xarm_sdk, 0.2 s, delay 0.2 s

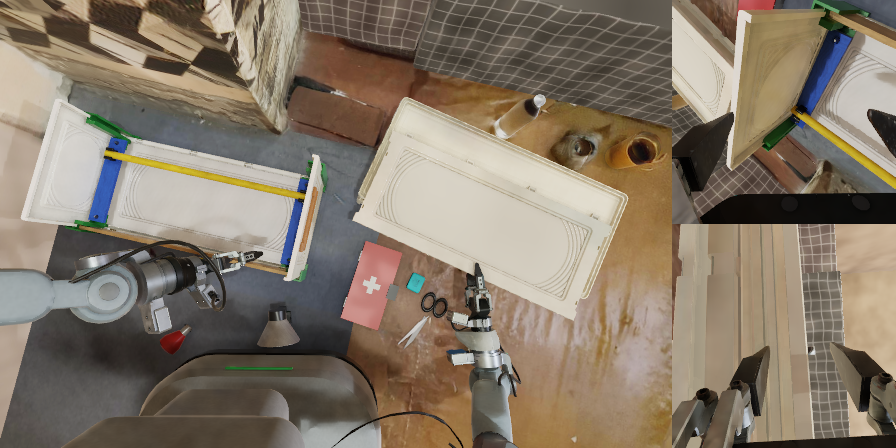R 276 -537 161, 100 9 0, 0 0 100, 50. L 305 12 311, 19 -56 -81, -12 80 -59, 101. Camera 303 -199 1137, 9 2 -100, 0 -100 -2
right.set_servo_cartesian([275.9, -536.8, 160.6, 89.9, 0.0, 95.0])
right.set_gripper_position(419)
left.set_servo_cartesian([304.5, 11.7, 311.2, -143.9, 4.9, -167.9])
left.set_gripper_position(849)

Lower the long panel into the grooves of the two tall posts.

right.set_servo_cartesian([280.4, -536.3, 160.8, 89.8, 0.0, 95.0])
right.set_gripper_position(0)
left.set_servo_cartesian([304.6, 11.8, 311.3, -143.9, 4.8, -167.9])
left.set_gripper_position(850)
